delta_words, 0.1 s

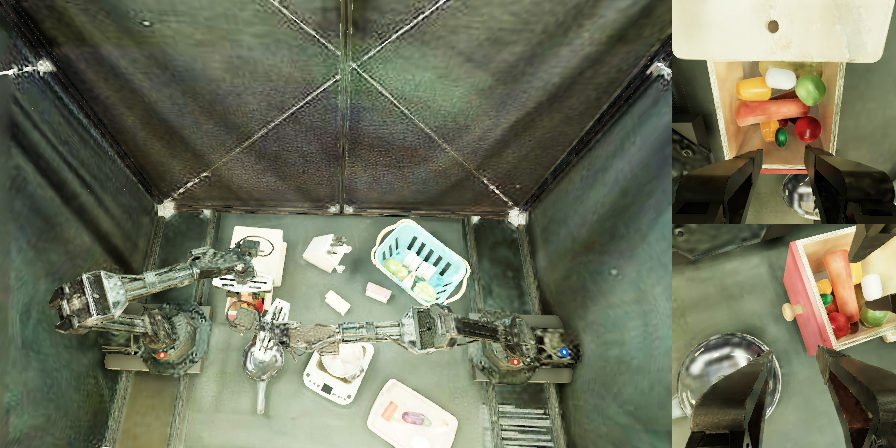R -204 1131 235, -56 78 26, 32 -8 94, 34. L -242 1132 314, -5 99 -12, 100 4 -8, 34. Camera 1259, 0 90 43, 100 0 0

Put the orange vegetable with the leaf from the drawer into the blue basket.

R tipaway 0 close 1 L left 7 down 13 near 5 tipnear 2 tipleft 3 open 2
